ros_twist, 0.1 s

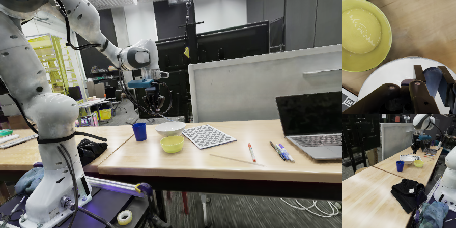R 386 -195 176, 1 3 -100, 30 95 3, 18. Camera -380 -594 367, 90 37 -23, 35 -93 -12

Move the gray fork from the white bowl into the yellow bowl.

twist: {linear: {x: -0.002, y: 0.001, z: -0.003}, angular: {x: 0.01, y: 0.05, z: -0.01}}
gripper: {position: 0.000}
